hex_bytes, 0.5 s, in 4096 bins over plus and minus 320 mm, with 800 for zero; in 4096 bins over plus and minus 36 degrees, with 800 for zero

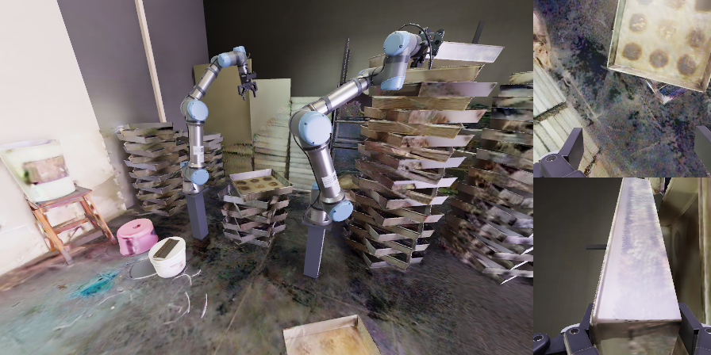R 717 -196 1000, 82 -4 57, 3 100 3, 64. L -122 9 1511, 19 97 14, -79 24 -57, 87. Camera 1108, 0 39 92, 100 0 0

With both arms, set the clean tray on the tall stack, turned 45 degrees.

81B81B7F5814818810BE2800800800800800800004
